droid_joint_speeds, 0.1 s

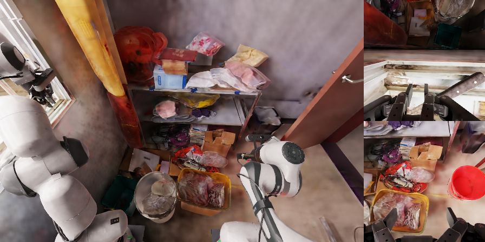R joints -2 -64 -9 -163 -6 127 -6, 346 -374 801, 46 -1 -89, -1 -100 1, 89. L joints 20 16 23 -53 -10 72 128, 491 652 1008, 8 -1 -100, -100 0 -8, 25. Camera -79 -31 1524, 68 2 -73, 4 -100 1

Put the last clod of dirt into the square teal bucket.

[0.00, 0.00, 0.00, 0.00, 0.00, 0.00, 0.00, 0.00, 0.01, 0.07, -0.01, 0.00, -0.01, -0.01, 0.00, 0.71]
